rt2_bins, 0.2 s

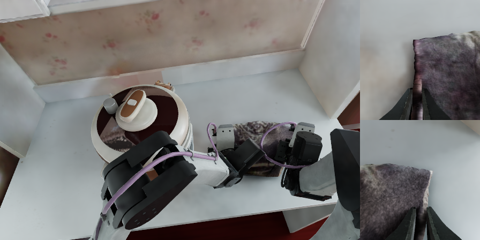R 380 -309 24, 80 -24 -56, -28 -96 1, 10. L 362 -73 24, 78 8 -62, 10 -100 -1, 9. Camera -1 -14 691, 58 11 -81, 6 -99 -9

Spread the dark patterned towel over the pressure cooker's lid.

0 128 130 136 136 129 112 255 128 127 136 120 129 127 255
